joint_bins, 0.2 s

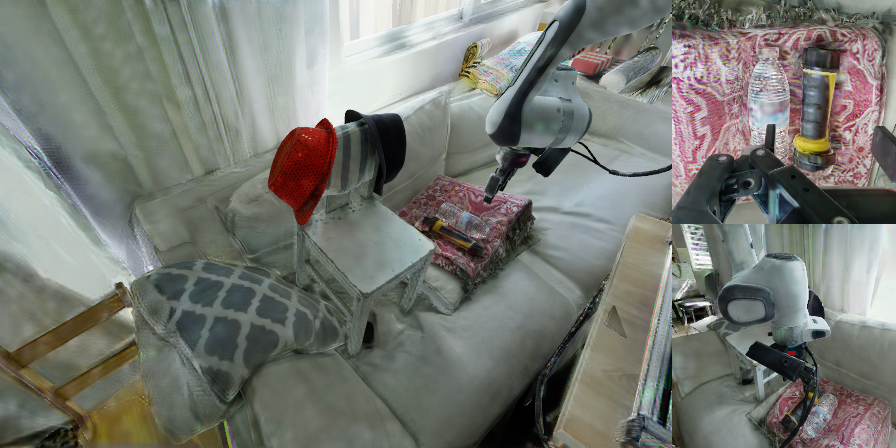R joints -24 37 1 -134 29 176 -50, 450 -220 293, 10 2 -99, 5 100 3, 72. Camera 269 573 884, 52 -51 -69, -74 -67 -7

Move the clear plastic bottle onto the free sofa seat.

123 144 130 142 127 131 125 210
